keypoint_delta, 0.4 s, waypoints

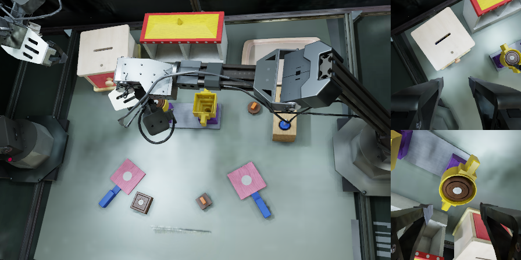R -246 714 370, -9 97 24, -92 1 -39, 60. L -434 584 427, 22 91 34, 84 0 -54, 36. Camera 854, -17 92 35, 98 18 0

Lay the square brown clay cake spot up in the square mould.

R499491499495502501496499499 L540428425498509426514509485
